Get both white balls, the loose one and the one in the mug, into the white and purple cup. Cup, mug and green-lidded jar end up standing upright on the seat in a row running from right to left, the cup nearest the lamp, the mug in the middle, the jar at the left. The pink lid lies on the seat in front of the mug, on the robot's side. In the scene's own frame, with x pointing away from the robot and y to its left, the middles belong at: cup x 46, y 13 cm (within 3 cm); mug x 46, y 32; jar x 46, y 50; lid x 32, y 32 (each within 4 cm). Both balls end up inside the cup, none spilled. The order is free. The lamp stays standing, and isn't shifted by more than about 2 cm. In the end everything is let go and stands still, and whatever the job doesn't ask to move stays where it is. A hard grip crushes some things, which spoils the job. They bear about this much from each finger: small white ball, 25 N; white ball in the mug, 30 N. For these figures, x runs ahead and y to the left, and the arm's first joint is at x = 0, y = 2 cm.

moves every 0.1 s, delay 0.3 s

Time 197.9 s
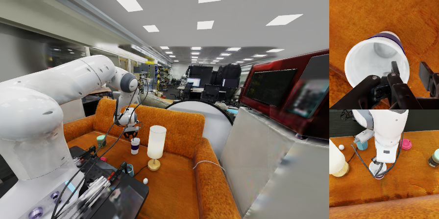C521 R433669440506599490405502469033e441513377

R499519505
R499517505
R499515505
R499512505
R499510506
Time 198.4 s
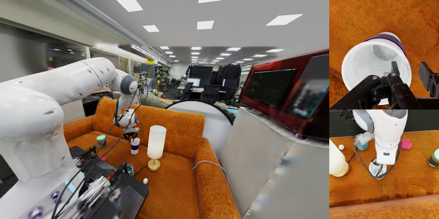C521 R433672439506599490405502469033e441515378

R499509506
R499509505501500501467
R499509504500500502467
R499507502500500501470
R499504502500500501481
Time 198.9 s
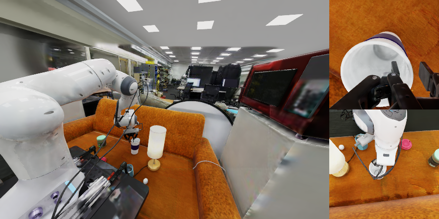C521 R433674440506599490405502470030e441517378

R499501501500499501491
R498500500500499501492
R498500499500499501492
R498500499500499501492
R498500499
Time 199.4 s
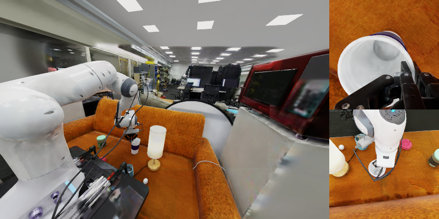C521 R433675441505599490405502470008e441519378

R498500499
R498500499
R498500499
R498500499
R498500499
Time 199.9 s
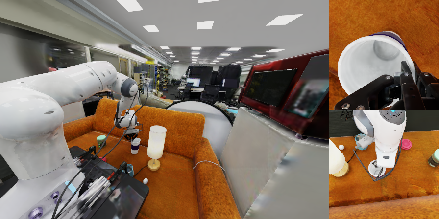C521 R433675441505599490405502469008e441519378

R498500499
R499487500
R499474502
R498466497500502500492
R500461491
R496464476500505496492
R491469464500508495492
R487476455501510494492
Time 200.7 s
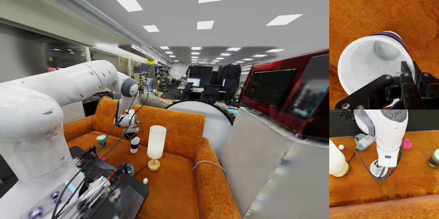C521 R431672443503600492405501469008e441516378

R487480450502511492492
R488483450502511491492
R490484454502510491492
R496482466502507492492
R501487475502506492492
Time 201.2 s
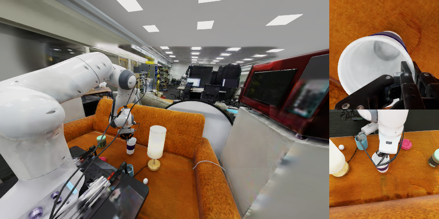C521 R423669430504600493402502479008e437508378

R505492482502505493492
R508493487501504494492
R509496492501503495492
R509498496501503496492
R510501499501502496492
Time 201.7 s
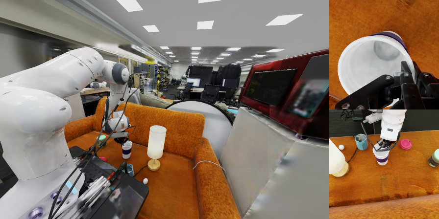C521 R419671420508600494401507484008e428505379

R509501499501502496492
R509502501501502496492
R509503503502502496492
R510503505502501496492
R510504506502501496492
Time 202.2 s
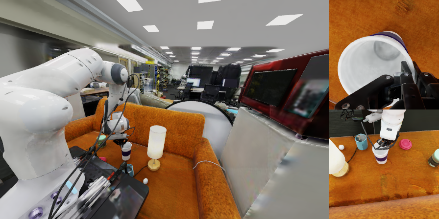C521 R419672418508599493401507485008e426506380

R510502507501501496492
R510500507501501496492
R510500507501501496492
R510500506501501496492
R510500506501501496492
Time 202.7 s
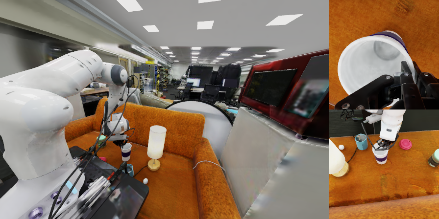C521 R418674418508599494401507485008e425508380

R510500506501501496492
R509500505501501497492
R507500503
R504500500
R503500499
R501500498
R501500498
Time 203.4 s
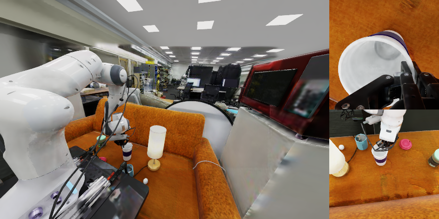C521 R421674420511599495401510486007e424508381

R501500498
R501500498
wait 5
R500500498500500500521
R500500498500500500521
R500500498500500500520
R497498501500500500510
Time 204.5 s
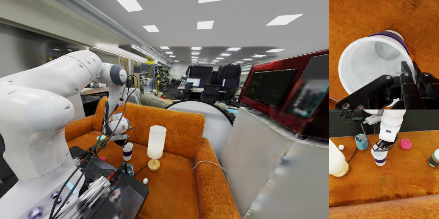C521 R421675420511599495401510486008e424508381

R494481504
R493466505
R494452503499500500500
R496443498
R506448487494501500500
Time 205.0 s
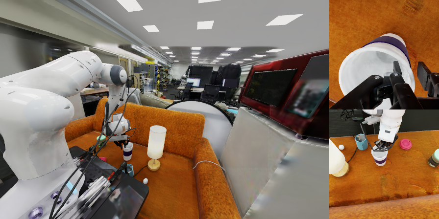C521 R421674419511599495402511486028e424506380

R515458478490501501500
R524473469486501501500
R528486465485501502500
R529495463484501503500
R528500464485501504500
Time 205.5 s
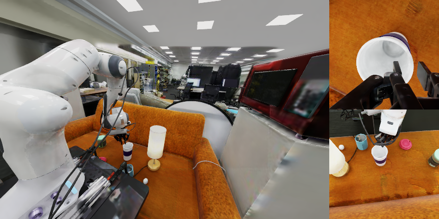C521 R425661418515598488402514486028e428497376

R526503466486501505505
R525507468487501505505
R524510470487501505500
R524512472488502505500
R524514474489502505500
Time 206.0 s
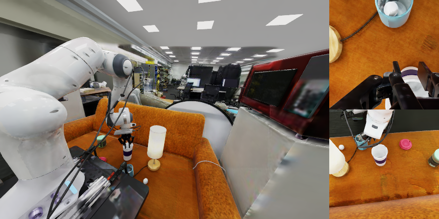C521 R439661404516594469402512486034e436496373

R525514475489502504500
R517511484492502504500
R514512486494501504500
R512511488495501504500
R511511487495501503500
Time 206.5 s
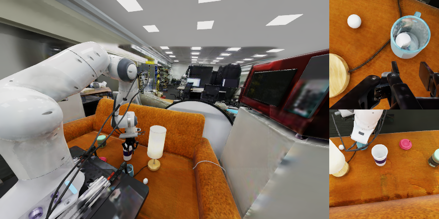C521 R450665392515588456401510486034e443500372

R509509490496501503500
R506510493497501503500
R503510495498501504500
R501510496498501504500
R500510497499501504500
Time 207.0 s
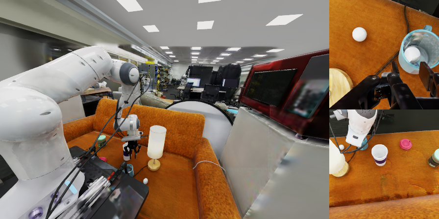C521 R455668387515586451401510487034e445504373

R500510497499501504500
R501509497500500504500
R501509498500500504500
R500507500500500503500
R499506503501500503500
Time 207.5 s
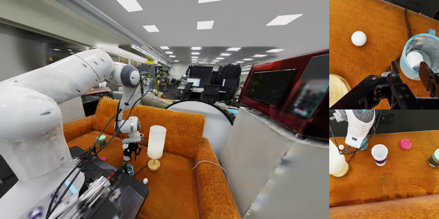C521 R456671384515585449401509487034e446507373

R499504504501500503500
R499503504501500503500
R499502504501500503500
R499502504501500503500
R499502503501500503500
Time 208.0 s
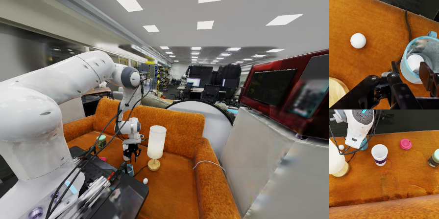C521 R456673383514584448401509487034e446508374

R498502502501501503500
R497502502
R497501501
R497501501
R497500501
R497500501
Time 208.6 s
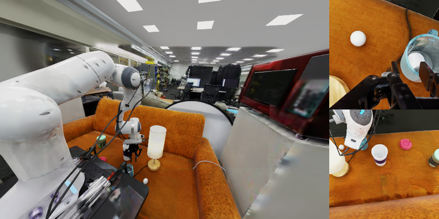C521 R456673384513585449401507487034e447508374

hold
hold
hold
hold
hold
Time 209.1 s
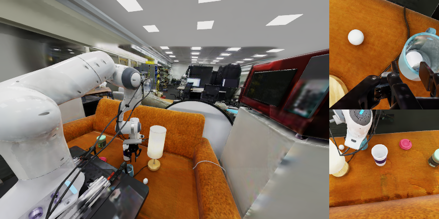C521 R456673384512585449401506487034e447509373

R501509495
R501518490500500501500
R502524487
R505527486
R507521490
R508518492
R508514494
R509513494500497499500
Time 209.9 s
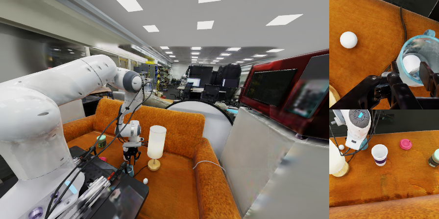C521 R454679380509585449401504489034e449513374

R509510496500497498500
R509509496500497498500
R509509496501497498500
R509509495501497498500
R509510495501497498500
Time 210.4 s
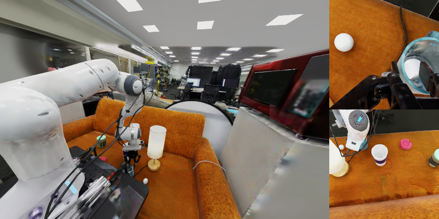C521 R455684378508585448401503489034e450518374

R508508496500498498500
R507505497500498498500
R507503499500498498500
R507501499500498498500
R507501499501498498500
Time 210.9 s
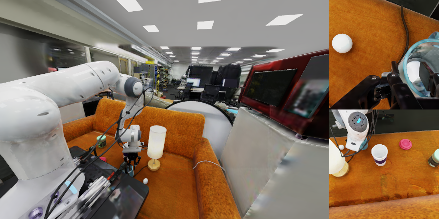C521 R455687376508585448401503489034e450520375

R507501499500498498500
R506501499500498498500
R504500499500498498466
R502500500500499498466
R501500500500500498470
R500500500500500499480
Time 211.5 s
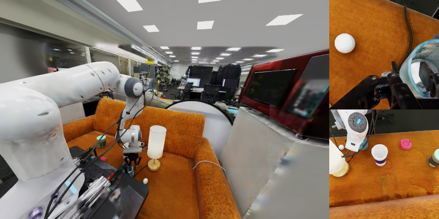C521 R457687376509585449401503487030e450520375

R499500500500500499489
R499500500500500499488
R498486500500501499488
R498473499
R495462501499505497490
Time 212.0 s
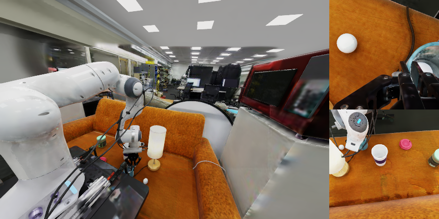C521 R457687376510585449401504487011e450520375

R492452501498509495490
R486446503496515491490
R481444503493520489490
R479446503493522487490
R479450503493523487490
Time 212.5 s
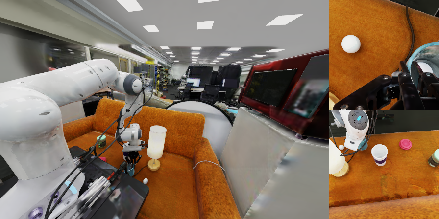C521 R457681378511585449401510494011e447515375

R482454502494524487490
R485458501495525487490
R488460501497525486490
R490462501498525486490
R491463501498524486490
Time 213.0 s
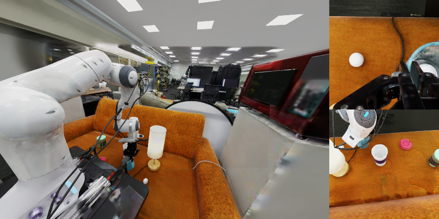C521 R452670382511581442405526518011e442507375

R493463500499524486490
R493464500500524485490
R494464500500524485490
R493464500501523485490
R493465501502523485490
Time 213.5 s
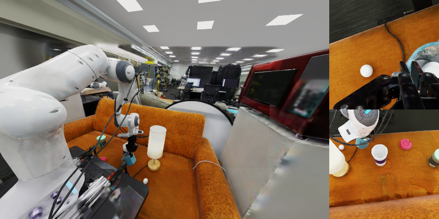C521 R450662387509580441422542546011e438502375

R493466501503522484490
R493467501504522484490
R492469502505522483490
R492471503506521483490
R491473504507521483490
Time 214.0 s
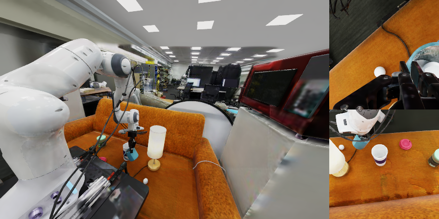C521 R450655391510582443452554569011e432495374

R491474505507520483490
R490475505508520483490
R490476506509520483490
R489478506509519483490
R489479506509519483490
